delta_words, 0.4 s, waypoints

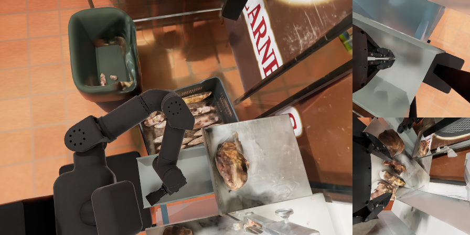R 160 1000 -480, 69 58 43, 53 -1 -85, 108. L 80 1227 -16, 0 100 0, -59 0 81, 8. Camera 1148, 9 96 25, 100 -9 0

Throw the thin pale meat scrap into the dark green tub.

L right 10 up 70 away 60 tipnear 5 ccw 5 tipleft 3 close 8
